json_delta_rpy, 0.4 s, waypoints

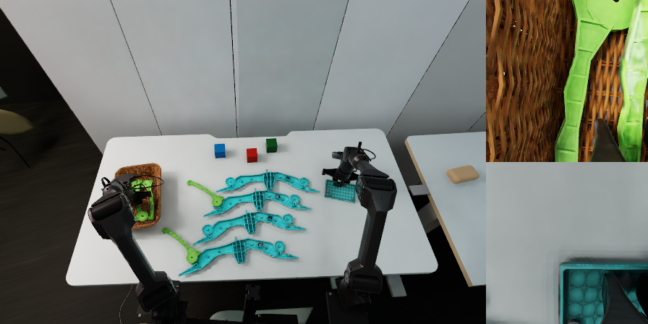R 434 -391 18, 0 -1 -100, -29 -96 1, 21. L 394 491 28, 22 2 -97, 19 -98 2, 31. Camera -147 49 1095, 56 -2 -83, -6 -100 -2

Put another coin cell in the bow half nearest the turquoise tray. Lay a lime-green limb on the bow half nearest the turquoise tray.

{"right": {"position": {"x": -1.0, "y": 0.0, "z": 2.1}, "rotation": {"roll": 0.5, "pitch": -0.2, "yaw": 0.4}, "grip": 0.00}, "left": {"position": {"x": -0.3, "y": 0.0, "z": 2.3}, "rotation": {"roll": 0.0, "pitch": -0.8, "yaw": 0.0}, "grip": 0.00}}
